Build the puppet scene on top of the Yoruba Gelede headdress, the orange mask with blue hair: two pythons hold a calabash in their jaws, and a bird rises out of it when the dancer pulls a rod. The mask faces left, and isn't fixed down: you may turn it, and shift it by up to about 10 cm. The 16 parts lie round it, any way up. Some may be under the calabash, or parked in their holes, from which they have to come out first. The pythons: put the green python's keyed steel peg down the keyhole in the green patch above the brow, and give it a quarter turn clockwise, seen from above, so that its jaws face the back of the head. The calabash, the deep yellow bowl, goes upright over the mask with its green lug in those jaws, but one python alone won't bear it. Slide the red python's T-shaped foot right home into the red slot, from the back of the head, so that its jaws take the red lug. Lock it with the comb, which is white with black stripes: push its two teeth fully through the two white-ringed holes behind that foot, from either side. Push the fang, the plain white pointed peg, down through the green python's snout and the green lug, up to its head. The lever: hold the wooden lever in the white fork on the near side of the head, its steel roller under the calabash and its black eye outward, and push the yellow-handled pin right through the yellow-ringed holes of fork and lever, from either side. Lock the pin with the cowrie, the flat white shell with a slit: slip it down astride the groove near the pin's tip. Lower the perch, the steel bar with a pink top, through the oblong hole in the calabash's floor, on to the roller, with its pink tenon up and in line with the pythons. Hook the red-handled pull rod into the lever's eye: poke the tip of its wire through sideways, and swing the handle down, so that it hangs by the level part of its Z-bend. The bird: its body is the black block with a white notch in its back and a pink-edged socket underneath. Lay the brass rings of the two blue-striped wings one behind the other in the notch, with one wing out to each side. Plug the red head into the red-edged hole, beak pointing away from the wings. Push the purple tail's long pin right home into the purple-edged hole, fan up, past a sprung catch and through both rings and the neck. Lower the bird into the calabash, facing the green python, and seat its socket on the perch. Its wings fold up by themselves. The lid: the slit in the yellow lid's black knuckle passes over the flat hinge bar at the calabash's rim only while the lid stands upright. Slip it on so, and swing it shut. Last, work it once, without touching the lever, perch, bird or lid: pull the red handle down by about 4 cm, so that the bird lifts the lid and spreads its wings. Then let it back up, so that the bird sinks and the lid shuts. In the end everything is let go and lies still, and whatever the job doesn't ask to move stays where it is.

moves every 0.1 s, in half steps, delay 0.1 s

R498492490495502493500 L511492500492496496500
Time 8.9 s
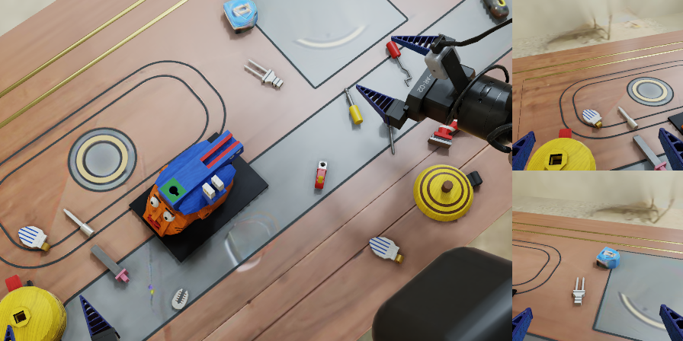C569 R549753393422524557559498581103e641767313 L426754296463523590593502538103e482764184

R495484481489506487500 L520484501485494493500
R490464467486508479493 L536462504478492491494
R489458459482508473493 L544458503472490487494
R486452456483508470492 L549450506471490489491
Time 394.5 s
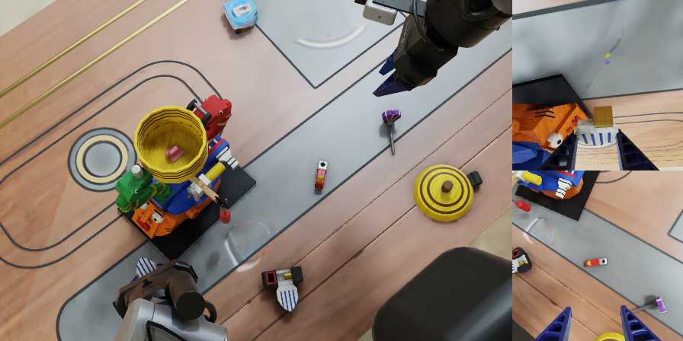C569 R546735373450587494531524592041e630694349 L460783315479588542412501453033e454748228

L576504509503516501490
L576506509503514501490
L576504511503516501490
L574504511503516501490
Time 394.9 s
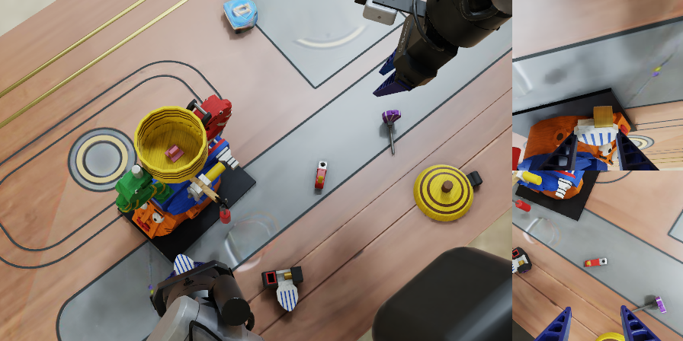C569 R546735373450587494531524592041e630694349 L475785316483588544407501463033e455750233

L574506511503514501490
L574506511503514501490
L575506513501514502490
L573508514501514502490
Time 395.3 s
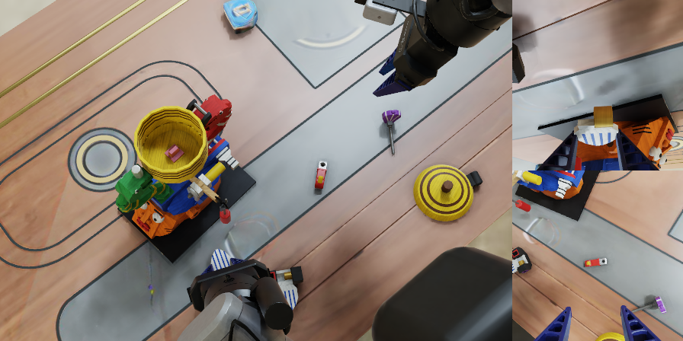C569 R546735373450587494531524592041e630694349 L490786318487587547404500472033e459754240

L569506513503512501490
L543504508502508499490e525520523
L534502507502508499490e526520518
L534504505
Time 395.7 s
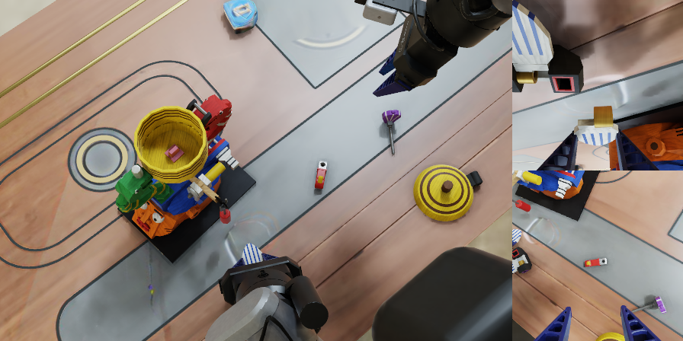C569 R546735373450587494531524592041e630694349 L501788320490587548402500479033e464757247

L534504507500506500490
L528502507
L521500505
L518500504501504502490
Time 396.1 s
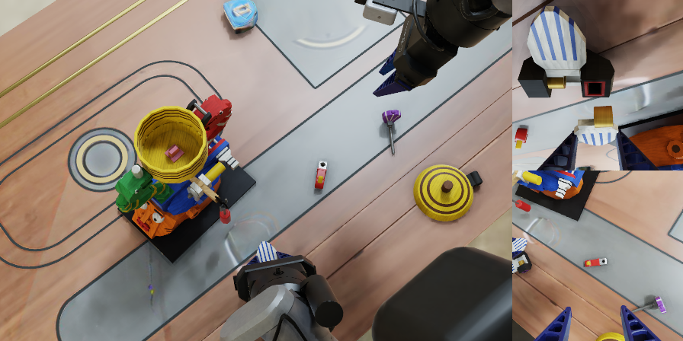C569 R546735373450587494531524592041e630694349 L507789321491587548402500482033e468759250

L517498505
L515498505e517514507
L514500503502502499490e518516504
L515502501
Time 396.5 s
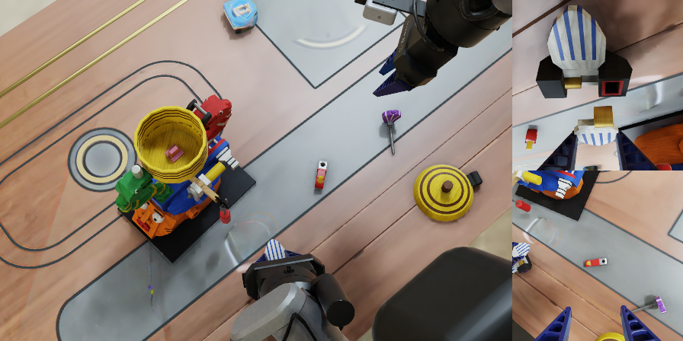C569 R546735373450587494531524592041e630694349 L510789322491587549401499484033e470760252

L510500503
L505498502
hold
L501496502
